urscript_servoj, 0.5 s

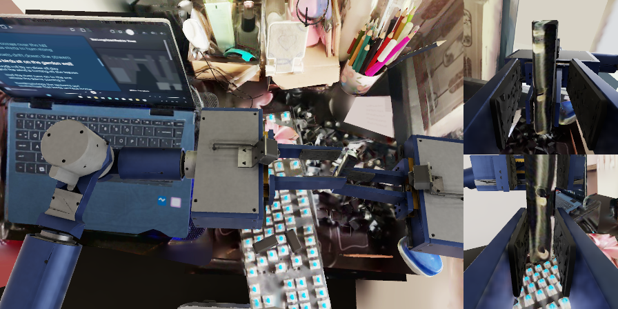R joints -78 89 104 -68 86 96 -89, 454 -92 143, 12 99 -2, 97 -13 -20, 16. L joints -113 -112 94 -66 -71 78 77, 462 -67 180, 0 -100 0, -98 0 20, 33. Camera 347 45 592, 30 4 -95, 3 -100 -3
servoj([-1.3677, 1.5468, 1.8120, -1.1792, 1.4973, 1.6795, -1.5617]) # right
rq_move(206) # right
servoj([-1.9752, -1.9506, 1.6390, -1.1502, -1.2457, 1.3646, 1.3382]) # left
rq_move(156) # left

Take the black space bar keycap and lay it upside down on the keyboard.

servoj([-1.3712, 1.5465, 1.8116, -1.1794, 1.4966, 1.6798, -1.5605]) # right
rq_move(255) # right
servoj([-1.9841, -1.9641, 1.6500, -1.1350, -1.2317, 1.3494, 1.3369]) # left
